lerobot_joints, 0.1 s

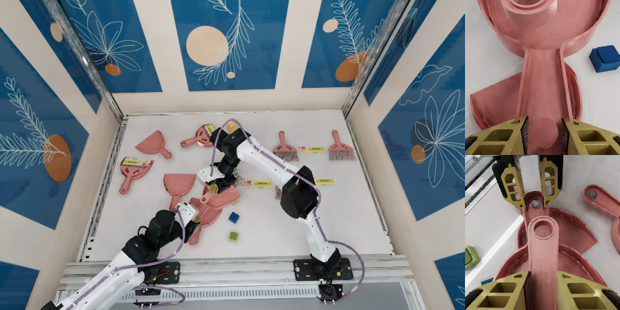R joints 44 128 122 -81 -40 -83, 250 78 148, -41 49 -77, 78 62 -3, 17. L joints -38 27 8 -16 5 4, 176 148 72, 59 -58 -56, -70 -72 1, 23. Camera -140 6 974, 55 0 -84, -2 -100 -1
{"right_j1.pos": 43.8, "right_j2.pos": 128.2, "right_j3.pos": 122.4, "right_j4.pos": -81.0, "right_j5.pos": -39.6, "right_j6.pos": -82.7, "right_grip.pos": 19, "left_j1.pos": -37.9, "left_j2.pos": 26.6, "left_j3.pos": 8.2, "left_j4.pos": -15.9, "left_j5.pos": 5.2, "left_j6.pos": 4.0, "left_grip.pos": 25}

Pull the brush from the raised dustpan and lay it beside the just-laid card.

{"right_j1.pos": 43.6, "right_j2.pos": 127.6, "right_j3.pos": 122.3, "right_j4.pos": -81.2, "right_j5.pos": -39.9, "right_j6.pos": -82.7, "right_grip.pos": 0, "left_j1.pos": -37.5, "left_j2.pos": 26.5, "left_j3.pos": 8.1, "left_j4.pos": -15.2, "left_j5.pos": 5.8, "left_j6.pos": 4.2, "left_grip.pos": 0}
